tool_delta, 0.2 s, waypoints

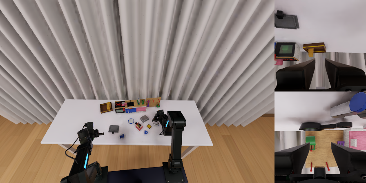R 205 969 584, -17 41 89, -98 0 -19, 44. L -341 862 377, -7 64 77, -100 -1 -8, 18. Camera 1016, 0 73 68, 100 0 0

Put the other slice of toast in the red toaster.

R511517479481503489501 L500500500500500500499
